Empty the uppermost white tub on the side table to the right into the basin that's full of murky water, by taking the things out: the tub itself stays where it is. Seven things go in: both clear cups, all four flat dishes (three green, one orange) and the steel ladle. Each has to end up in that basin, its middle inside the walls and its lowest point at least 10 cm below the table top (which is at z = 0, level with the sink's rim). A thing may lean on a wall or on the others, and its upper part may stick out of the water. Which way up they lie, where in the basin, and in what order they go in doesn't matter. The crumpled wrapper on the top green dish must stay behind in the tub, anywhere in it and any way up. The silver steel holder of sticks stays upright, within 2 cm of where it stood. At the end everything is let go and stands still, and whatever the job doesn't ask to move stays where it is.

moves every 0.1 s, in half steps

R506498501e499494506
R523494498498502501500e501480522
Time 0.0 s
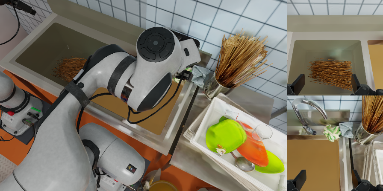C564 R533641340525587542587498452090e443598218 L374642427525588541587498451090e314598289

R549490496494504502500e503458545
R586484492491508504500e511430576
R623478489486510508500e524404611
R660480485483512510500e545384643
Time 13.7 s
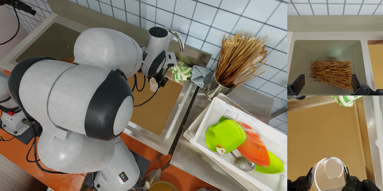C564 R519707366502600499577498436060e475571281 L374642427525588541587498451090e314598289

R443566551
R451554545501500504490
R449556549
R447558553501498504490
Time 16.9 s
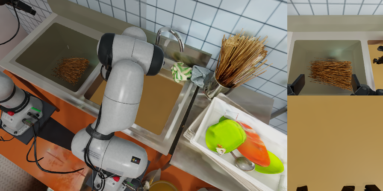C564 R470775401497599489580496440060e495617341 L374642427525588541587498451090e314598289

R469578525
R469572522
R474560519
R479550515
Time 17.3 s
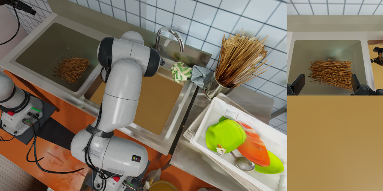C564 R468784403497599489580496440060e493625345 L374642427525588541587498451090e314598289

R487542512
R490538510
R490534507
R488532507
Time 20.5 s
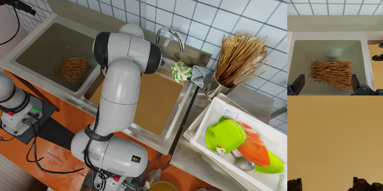C564 R474767406501600495580496439081e493611338 L374642427525588541587498451090e314598289

R574358414498496494500
R556390427498496497500
R561392421498496497500
R565394416496494495500
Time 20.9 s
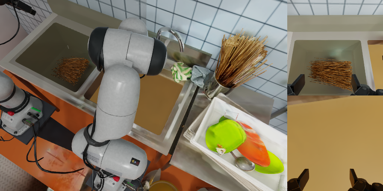C564 R485751400505600497580494440081e495596327 L374642427525588541587498451090e314598289

R576388407498494494500
R589382401500494493500
R563406417499496496500
R567408412499496496500
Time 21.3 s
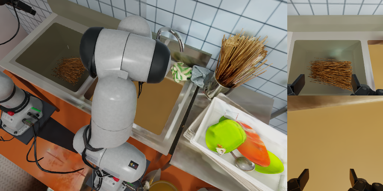C564 R497738391509600499580492441081e494585314 L374642427525588541587498451090e314598289

R570410409499494496500
R584406404500494493500
R596398398501494492500
R601394394501496492500
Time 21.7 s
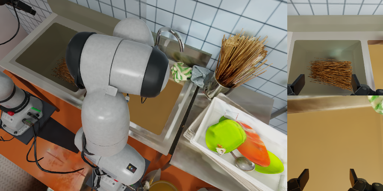C564 R511727381512599501581491442081e491578301 L374642427525588541587498451090e314598289

R599390391501496492500
R599392391500494490500
R598392394502494489500
R597394395502494489496
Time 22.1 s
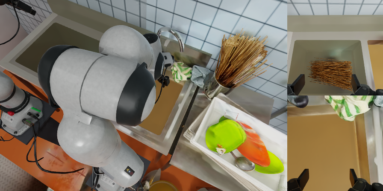C564 R525715371517599502582488444081e484572287 L374642427525588541587498451090e314598289

R593396397503496490500
R592398398503496490495
R590400400504496492500
R591404401504494492500
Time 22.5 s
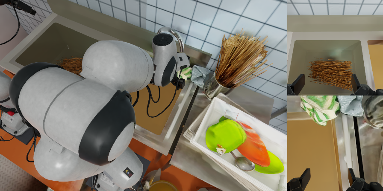C564 R544699357524597505581483445076e475570273 L374642427525588541587498451090e314598289

R591406401502494493500
R578420411504494495500
R565432420504496495500
R555442430502496496500
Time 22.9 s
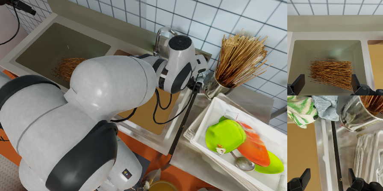C564 R559688346528596507581480445076e470570264 L374642427525588541587498451090e314598289

R533460446
R536462447500494497500
R544460445502494496500
R557456439502492496500
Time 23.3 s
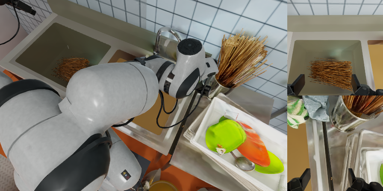C564 R566683339530595508581479445076e468570262 L374642427525588541587498451090e314598289

R547460449502494496500
R551460448501494494500
R556462447502494493500
R566460442502494493500
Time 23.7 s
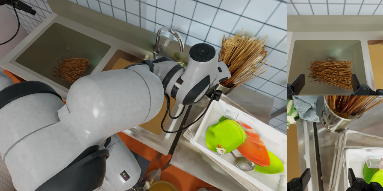C564 R573680333531595509581479445076e467571260 L374642427525588541587498451090e314598289

R553466451501494494500
R557470449501494494500
R561474448501492494500
R569476445500492493500
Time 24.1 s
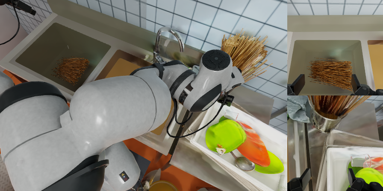C564 R583676325534593511581477446076e468571259 L374642427525588541587498451090e314598289

R560482454501494494500
R557492459499494496500
R552500467499494496500
R550504471498494497500
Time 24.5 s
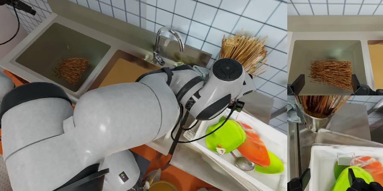C564 R589674319536592513581476446076e469571258 L374642427525588541587498451090e314598289

R546506474
R541506478
R536504481
R533504484499496498500
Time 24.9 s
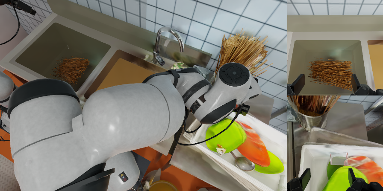C564 R594674316537592512581475446076e471570259 L374642427525588541587498451090e314598289

R531504485
R531504485
R531504485
R526502488
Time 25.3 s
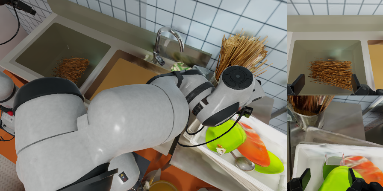C564 R596675314538592512580474446076e473570260 L374642427525588541587498451090e314598289

R521502492
R516502495
R513500498
R513500498
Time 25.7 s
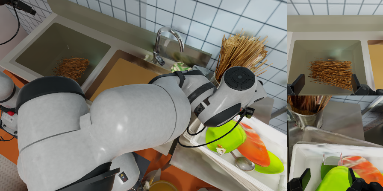C564 R597675313538592512581474447076e474570260 L374642427525588541587498451090e314598289

R512500499
R508502501
R504502502
hold
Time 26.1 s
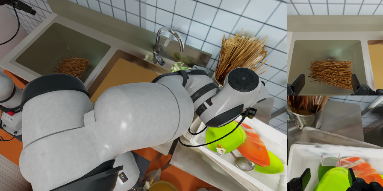C564 R599675313537592512581474448076e475570261 L374642427525588541587498451090e314598289

hold
R497498502
R496498501
hold
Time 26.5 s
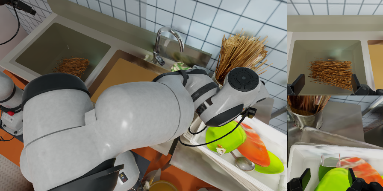C564 R599675313537592512581474448076e475570262 L374642427525588541587498451090e314598289

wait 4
R507526502
R516554505502500499500
R519560506
R521568505
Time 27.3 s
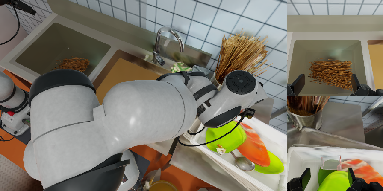C564 R600680314538591513581474448076e478570264 L374642427525588541587498451090e314598289

R521564502
R521554502
R521548502
R520540503
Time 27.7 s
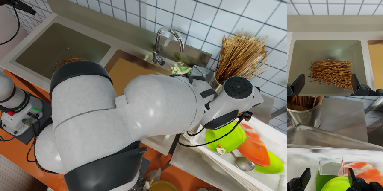C564 R602687314538592513581474447076e484570268 L374642427525588541587498451090e314598289

R521536505
R519528506
R516522505
R514514505
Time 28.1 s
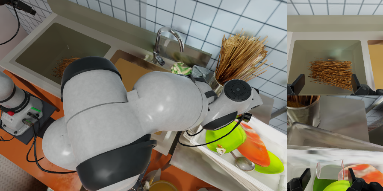C564 R604691314538592513581474447076e488570270 L374642427525588541587498451090e314598289

R511510505
R509506506
R506504505
R506504505500498500460
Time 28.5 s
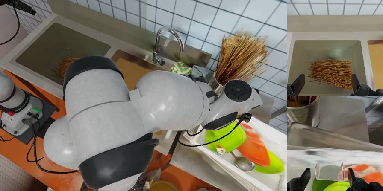C564 R604691314538592513581474447076e489570271 L374642427525588541587498451090e314598289

R506504505500498500460
R506504505500500500460
R504504505500500500460
R504504505500500500460
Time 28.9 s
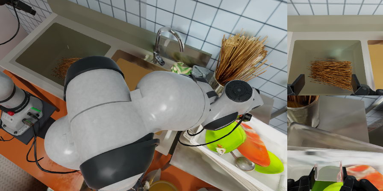C564 R605691314538592513581474448053e489571271 L374642427525588541587498451090e314598289

R504504505500500500460
R502504506500500500460
R502504506
R504504505
R504504505
R504504505
R500482503
R498458501
R492426499
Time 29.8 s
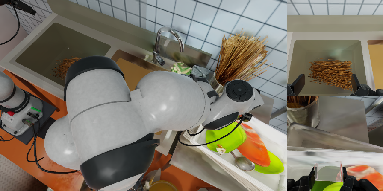C564 R605691315538592513581474447053e488570270 L374642427525588541587498451090e314598289

R484396495
R466370490
R447356482
R448386476
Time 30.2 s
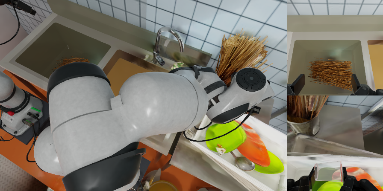C564 R605676317537592515582475448053e483570266 L374642427525588541587498451090e314598289

R454424471
R463462470
R470486470496504501490
R473496470494504502490
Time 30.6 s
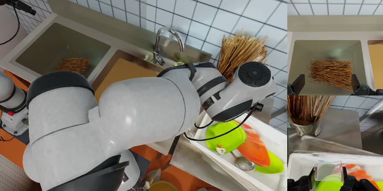C564 R603670316537591515582475448053e477570262 L374642427525588541587498451090e314598289

R475492476
R481486484
R487486492
R492490496
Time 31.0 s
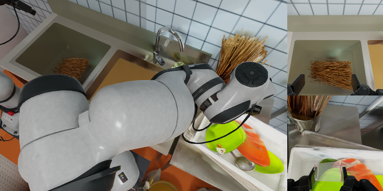C564 R600669313537592513581474448053e474570261 L374642427525588541587498451090e314598289

R497496500
hold
R504504502
R507504502
R507504502
R507504502
R507504502
R507504502
R507504502
R507504502
R483506520501506502490
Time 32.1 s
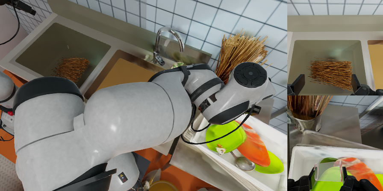C564 R599669313537592513581475448053e472570260 L374642427525588541587498451090e314598289

R459508539502512506490
R436510554503518508490
R443508544502514506490
R437508539502514506490
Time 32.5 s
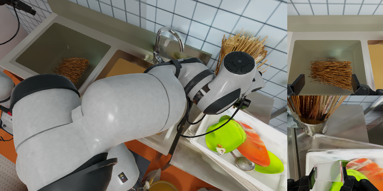C564 R593671322535593511578478441053e472570262 L374642427525588541587498451090e314598289

R430508533505516506490
R421508538505520506490
R433502527504516505490
R427502529504516505490
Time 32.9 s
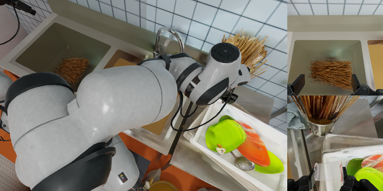C564 R584674329532594509573482434053e470570263 L374642427525588541587498451090e314598289

R424504528505518506490
R415508537505522506490
R428504527506516505490
R426508531506516505490
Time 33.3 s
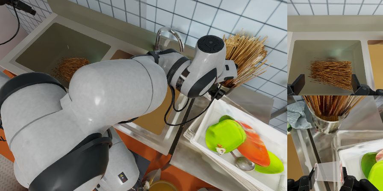C564 R576677335530595506567484428053e468570264 L374642427525588541587498451090e314598289

R424512531508518507490
R415518540509522509490
R426512531508518507490
R424516535506518508490
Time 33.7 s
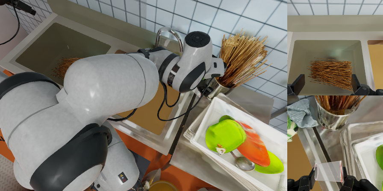C564 R567681341528596504560486421053e467570266 L374642427525588541587498451090e314598289

R423520537507520510490
R416528544507522510490
R432522535506516508490
R432530535506518508490
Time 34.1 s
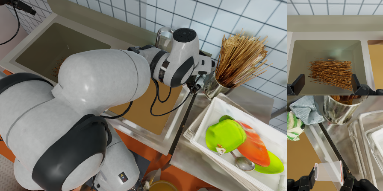C564 R557684346526597503553488416053e466570267 L374642427525588541587498451090e314598289

R431538538505520511490
R424546545507522512490
R439540539505516511490
R439546542505518511490
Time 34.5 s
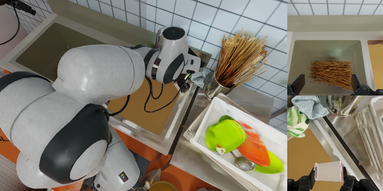C564 R548689351523597501545490411053e466570269 L374642427525588541587498451090e314598289

R440550544505520511490
R433556551505522511490
R447546546507516510490
R445548547505518511490
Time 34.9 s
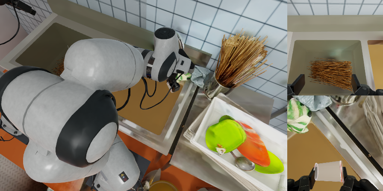C564 R540697356520598498536491407053e469570274 L374642427525588541587498451090e314598289

R447552549505520511490
R440558554505522511490
R451548548506516508490
R453552547504516509490
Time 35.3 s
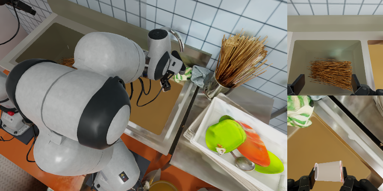C564 R532704361516599497527493404053e474570279 L374642427525588541587498451090e314598289

R454556546503518508490
R451564548503522508490
R462552543502516506490
R459556542503516508490
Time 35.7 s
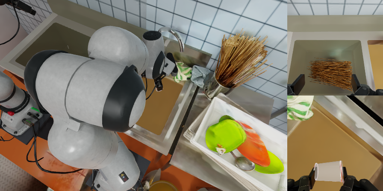C564 R524712366513599495518493402053e480571285 L374642427525588541587498451090e314598289

R459560545503518508490
R451566548502520506490
R458554541502514506490
R453558544501516509490
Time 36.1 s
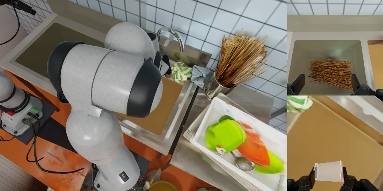C564 R518720370511599494508493401053e488574292 L374642427525588541587498451090e314598289

R451562545501518509490
R447568549500520507490
R458556541502516506490
R458562541500516507490
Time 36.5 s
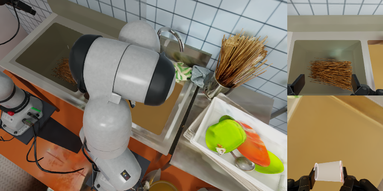C564 R511727375508599493500493400053e495577299 L374642427525588541587498451090e314598289

R459566539499518506490
R455574543499522506490
R463562537501516504490
R460566537499518506490
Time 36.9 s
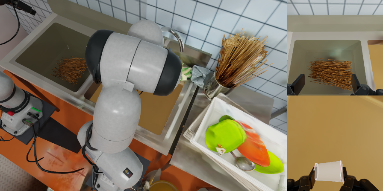C564 R504737380504599491489491401053e500583308 L374642427525588541587498451090e314598289

R463570537499520506490
R458576541498522504490
R466564535500516503490
R465570533500516503490
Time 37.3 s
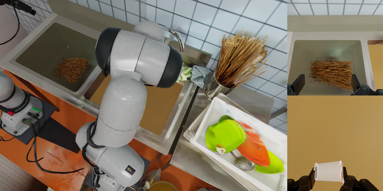C564 R498746384500599489479489403053e503590317 L374642427525588541587498451090e314598289

R466574535500518503490
R464580536498520504490
R472566530500514503490
R471572531500514503490
